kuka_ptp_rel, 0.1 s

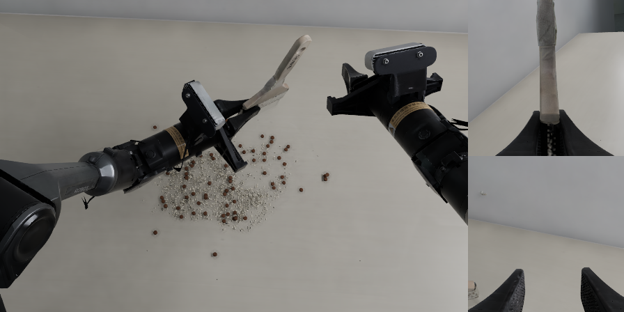R joints 13 85 -50 -36 -8 34, 429 -185 262, 88 28 -39, 30 -95 -2, 43. L joints -27 116 -52 33 -52 -8, 402 -16 180, 60 -79 -16, -80 -56 -20, 11. Camera -9 -11 835, 44 2 -90, 5 -100 0

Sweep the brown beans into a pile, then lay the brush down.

R: PTP_REL {A1 0.59, A2 0.03, A3 0.27, A4 -1.12, A5 -1.73, A6 1.58}
R: GRIP(43.8)
L: PTP_REL {A1 -0.01, A2 -0.06, A3 0.01, A4 0.03, A5 0.05, A6 -0.01}
L: GRIP(0.0)
